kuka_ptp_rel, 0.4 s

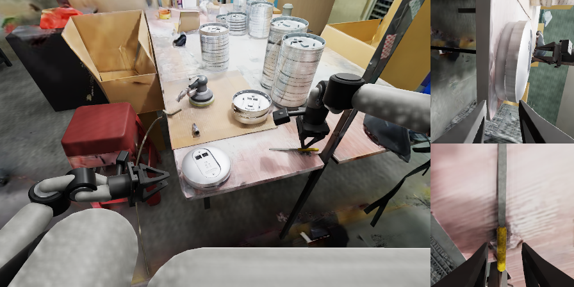R joints -47 48 -52 -104 -20 46 -79, 523 -201 42, -1 1 -100, 100 -9 -1, 33. L joints 30 62 24 -120 131 60 1, 394 207 31, 43 -84 -33, 15 -30 94, 32. Torso joints 465. Base. Camera 64 62 505, 70 1 -71, 1 -100 -1

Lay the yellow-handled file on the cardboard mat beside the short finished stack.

R: PTP_REL {A1 0.90, A2 -0.29, A3 0.00, A4 0.01, A5 -0.24, A6 0.28, A7 0.60}
R: GRIP(27.8)
L: PTP_REL {A1 -0.09, A2 0.00, A3 -0.12, A4 0.10, A5 -0.08, A6 -0.06, A7 -0.06}
L: GRIP(32.3)
